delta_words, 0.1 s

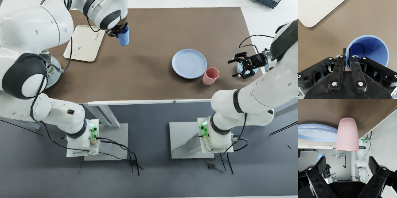R 452 803 531, -90 43 -9, 10 0 -99, 88. L -185 733 718, -19 94 27, 75 -3 66, 8. Camera 930, 0 92 40, 100 0 0

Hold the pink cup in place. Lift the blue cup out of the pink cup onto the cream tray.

R left 2 down 2 tipaway 0 open 1 L left 42 down 7 away 3 tipaway 1 ccw 6 close 8
